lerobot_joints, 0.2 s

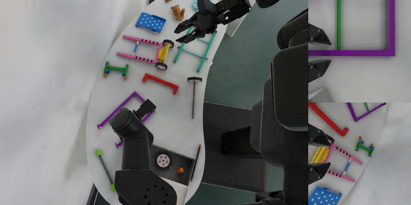R joints 71 -52 -58 -153 -68 43 -9, 332 -327 210, 70 19 -69, 37 -92 12, 34. L joints 81 164 46 -92 33 29 -39, 443 83 25, 1 -1 -100, -85 53 -1, 31. Camera 329 160 963, 5 -23 -97, -98 -21 0
{"right_j1.pos": 71.1, "right_j2.pos": -51.6, "right_j3.pos": -58.0, "right_j4.pos": -152.8, "right_j5.pos": -67.8, "right_j6.pos": 43.0, "right_j7.pos": -8.6, "right_grip.pos": 31, "left_j1.pos": 81.2, "left_j2.pos": 164.2, "left_j3.pos": 45.8, "left_j4.pos": -91.7, "left_j5.pos": 32.6, "left_j6.pos": 28.6, "left_j7.pos": -39.2, "left_grip.pos": 29}

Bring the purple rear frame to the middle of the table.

{"right_j1.pos": 71.1, "right_j2.pos": -51.6, "right_j3.pos": -58.0, "right_j4.pos": -152.8, "right_j5.pos": -67.8, "right_j6.pos": 43.0, "right_j7.pos": -8.6, "right_grip.pos": 32, "left_j1.pos": 83.0, "left_j2.pos": 163.8, "left_j3.pos": 46.9, "left_j4.pos": -90.7, "left_j5.pos": 30.5, "left_j6.pos": 28.8, "left_j7.pos": -39.8, "left_grip.pos": 28}
